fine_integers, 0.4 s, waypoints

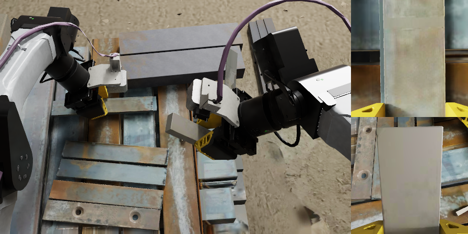R 333 -32 185, 5 73 -68, 100 -9 -2, 32. L 493 180 26, -1 -41 -91, -100 -8 5, 39. Camera 48 9 735, 50 1 -86, 1 -100 0
33325,-3153,18517,-18260,-16552,-7784,3189,49336,17997,2593,20691,-18844,3954,3882

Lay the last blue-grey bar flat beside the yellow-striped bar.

33308,-3152,18541,-18252,-16550,-7796,0,44790,15054,5589,19100,-19074,3394,0
